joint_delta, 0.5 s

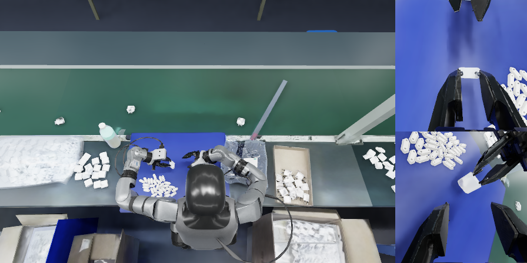R joints -53 -29 50 3 -6 -12 48, 247 81 106, -3 83 -55, 62 45 65, 49. L joints -28 68 -22 13 -27 -4 -79, 249 167 88, 0 -77 -64, -100 0 0, 21. Camera -125 38 1122, 47 -1 -88, 0 -100 1

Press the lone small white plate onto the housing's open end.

R421462514479387412495501 L451422511572425474442488
